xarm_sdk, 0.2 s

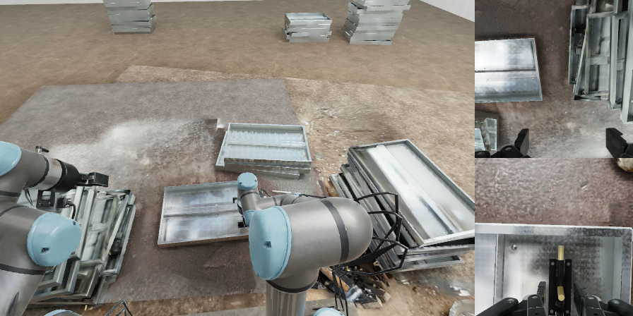R 452 -116 25, 0 0 -100, -100 -6 0, 35. L 376 363 449, 49 -1 -87, -1 100 -1, 88. Camera -71 -48 1001, 69 -4 -72, -6 -100 0
right.set_servo_cartesian([451.6, -116.3, 25.0, -179.8, -0.1, -86.8])
right.set_gripper_position(343)
left.set_servo_cartesian([376.4, 363.4, 449.4, -179.1, 29.1, -179.1])
left.set_gripper_position(850)

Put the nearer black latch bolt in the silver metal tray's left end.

right.set_servo_cartesian([451.5, -116.3, 35.9, -179.8, 0.0, -87.3])
right.set_gripper_position(449)
